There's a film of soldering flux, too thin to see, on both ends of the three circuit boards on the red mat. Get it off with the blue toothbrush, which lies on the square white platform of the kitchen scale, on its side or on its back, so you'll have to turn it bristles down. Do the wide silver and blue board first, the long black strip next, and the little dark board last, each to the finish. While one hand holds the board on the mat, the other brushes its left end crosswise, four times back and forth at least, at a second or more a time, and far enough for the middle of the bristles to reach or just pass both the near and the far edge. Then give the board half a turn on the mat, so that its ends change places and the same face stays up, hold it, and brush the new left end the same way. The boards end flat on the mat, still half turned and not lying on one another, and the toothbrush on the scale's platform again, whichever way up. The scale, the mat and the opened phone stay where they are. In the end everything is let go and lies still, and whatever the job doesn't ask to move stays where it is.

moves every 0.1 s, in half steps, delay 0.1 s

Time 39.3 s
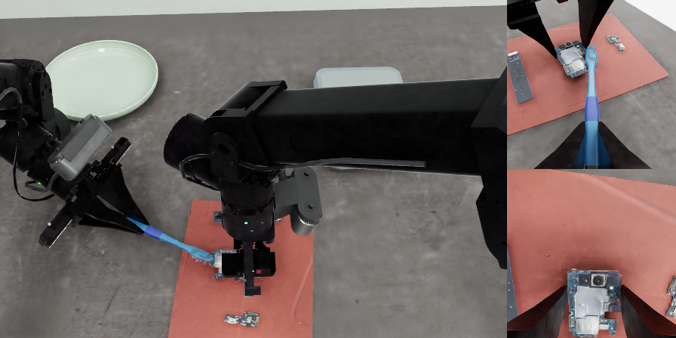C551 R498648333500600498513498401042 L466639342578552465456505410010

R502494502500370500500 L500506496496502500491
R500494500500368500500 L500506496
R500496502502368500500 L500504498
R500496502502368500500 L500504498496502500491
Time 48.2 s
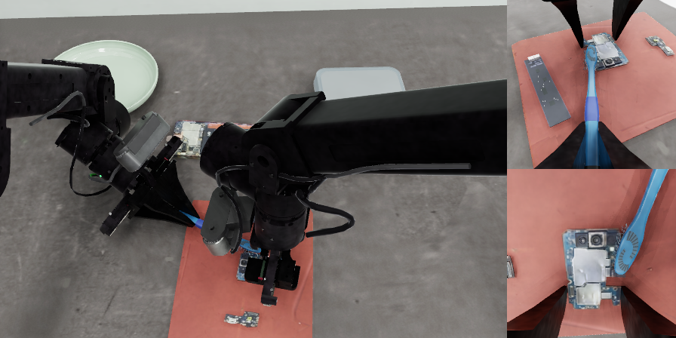C551 R508650332501600500520500598042 L481647349577551462455502411010

L500500500500500500491
hold
hold
hold
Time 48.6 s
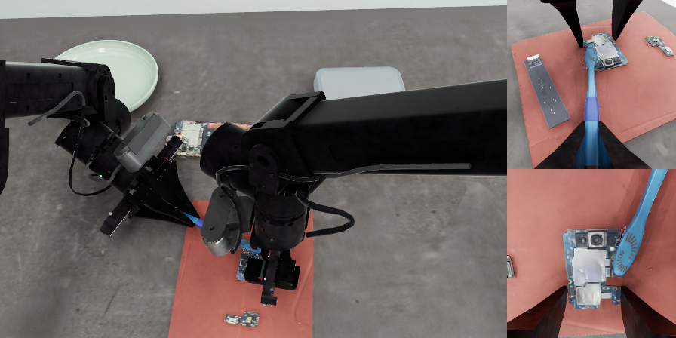C551 R508650332501600500520500598042 L481646349577552462455502411010

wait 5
L501500506
L503502510502502498491
L501502508
hold
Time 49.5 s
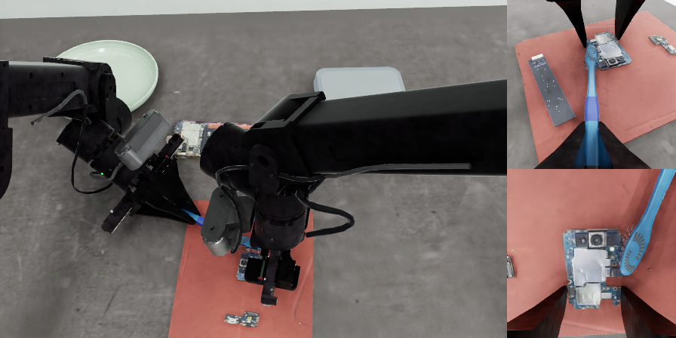C551 R508650332501600500520500598042 L482647350577551462454503411010

L495502488502502498491
L494504473
L492504459
L490502451
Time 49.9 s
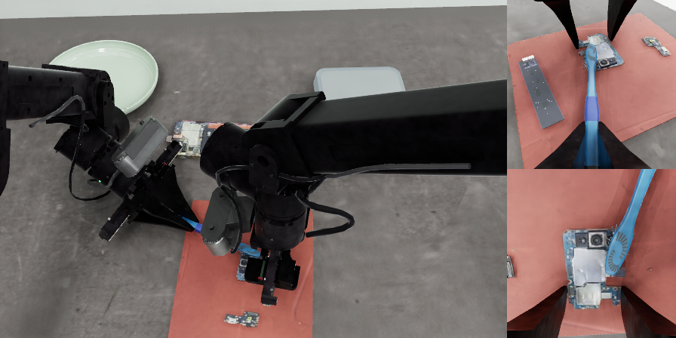C551 R508650332501600500520500598042 L481647346578549461454502411010

L490500455
L491500465
L496500482
L496500496
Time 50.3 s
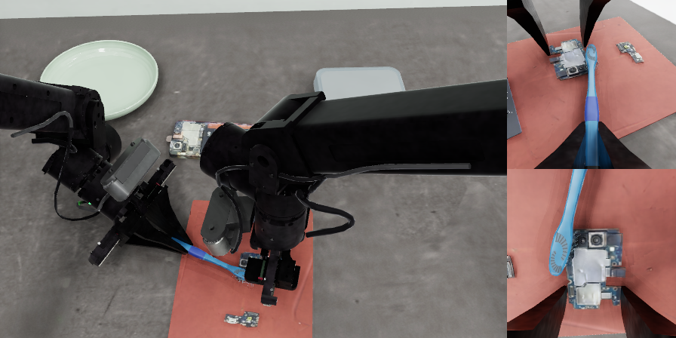C551 R508650332501600500520500598042 L480647338578549461454503411010

L501500514
L504500526
L505502541
L506502545
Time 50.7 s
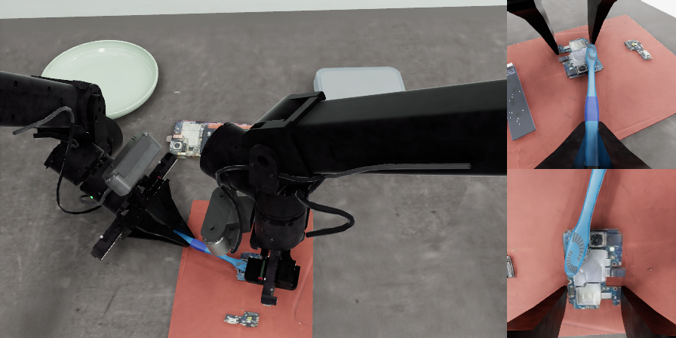C551 R508650332501600500520500598042 L480647342578550462454505411010

L507502541
L505502533
L501502514
hold
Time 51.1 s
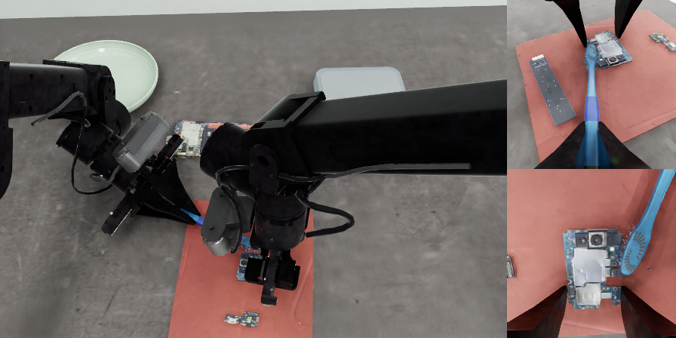C551 R508650332501600500520500598042 L482647350578550462454505411010

L495502484
L494502471
L492502457
L490500451504502504491
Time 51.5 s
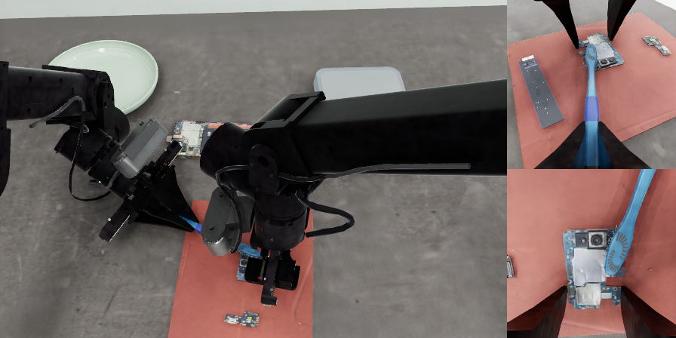C551 R508650332501600500520500598042 L481647346578549461454503411010

L490500457504502504491
L491500465
L496502480
L499502492
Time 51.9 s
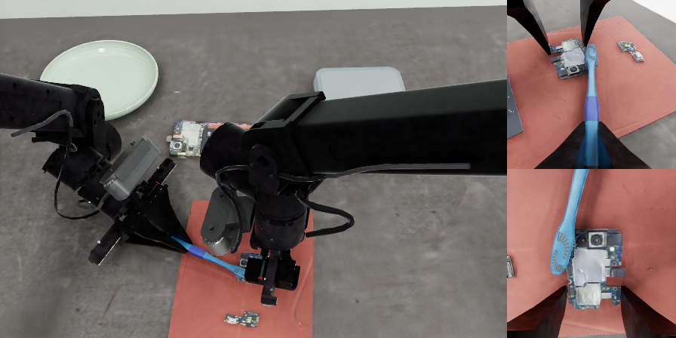C551 R508650332501600500520500598042 L480647339578550461454503411010

L501502512
L504500524
L507500539
L508502545
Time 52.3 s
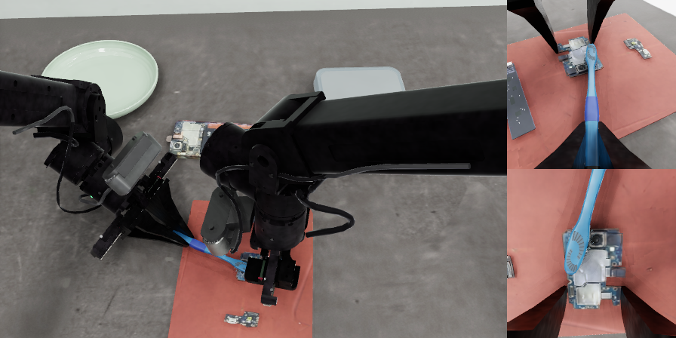C551 R508650332501600500520500598042 L480647342578551462454505412010

L507502541
L505502531
L503502512
hold
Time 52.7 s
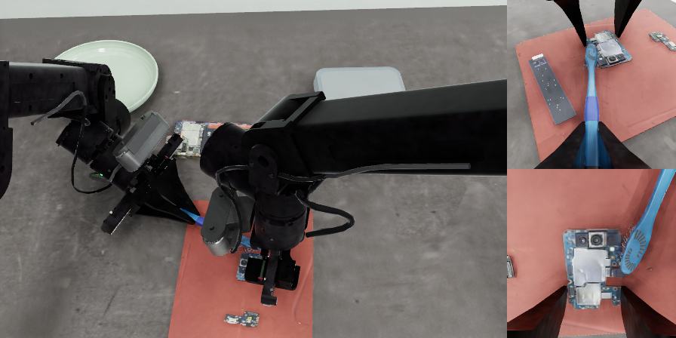C551 R508650332501600500520500598042 L481647351578551462454505412010

L497502484
L494502471
L492502455502502504491
L490500449506502505491
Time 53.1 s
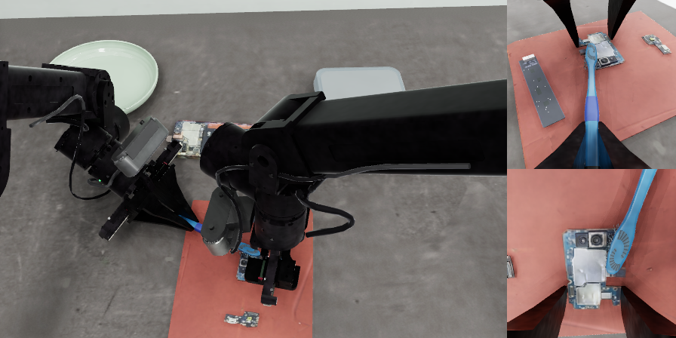C551 R508650332501600500520500598042 L481647347577550461454503411010

L492500455506502503491
L493502463
L496502480
L499500494
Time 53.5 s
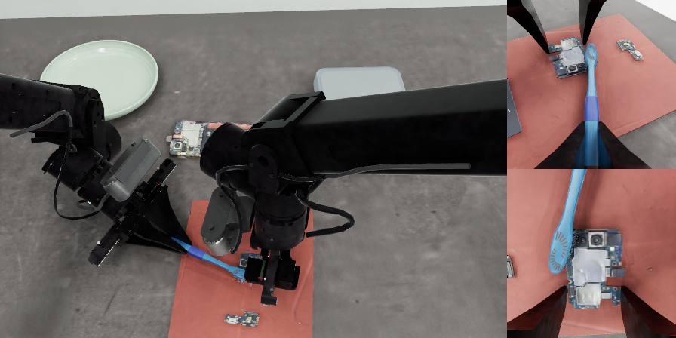C551 R508650332501600500520500598042 L479647338577551461453503412010

L503500514
L504500526
L507502539
L508502545
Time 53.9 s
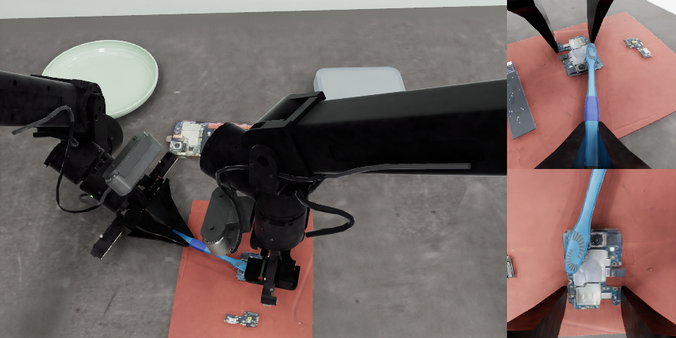C551 R508650332501600500520500598042 L480647342577551463454505412010

L507502541
L505502531
L503502514498500504491
hold
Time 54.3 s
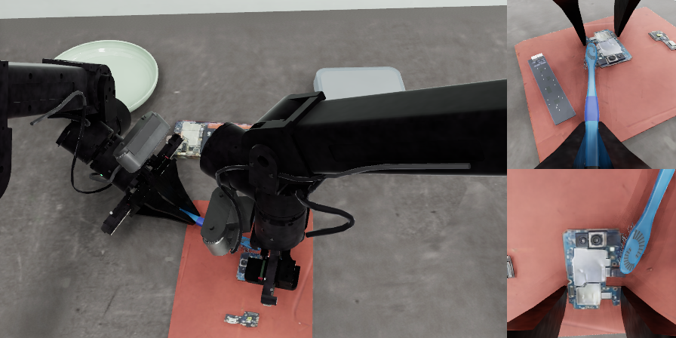C551 R508650332501600500520500598042 L481647350577551463454506412010

L497502484
L495502469
L492502453
L489502437497504508491
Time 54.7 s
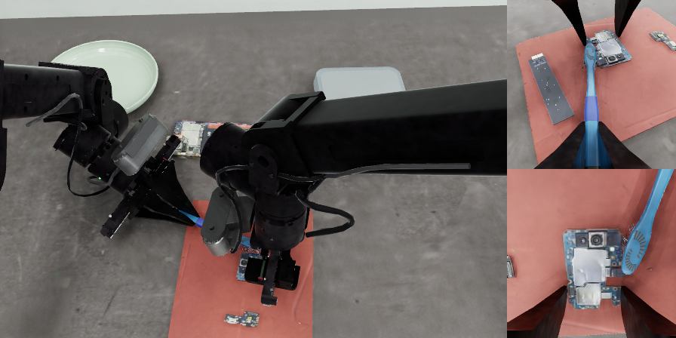C551 R508650332501600500519500598042 L481647349579551465455507411010

L489504439497506508491
L491502461504504504491
L494502481
L497502494
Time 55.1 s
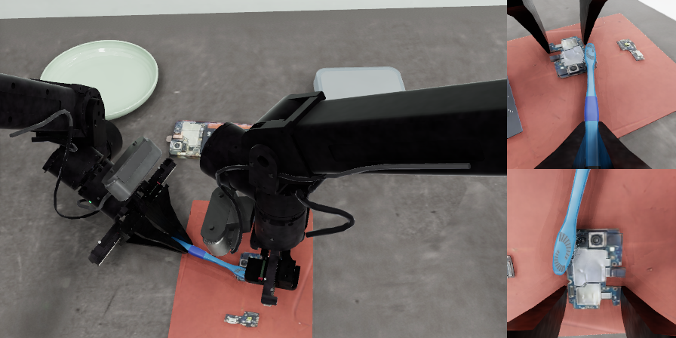C551 R508650332501600500519500598042 L480647339577551461454503411010

L501502512
L504500524
L507502541
L508502547
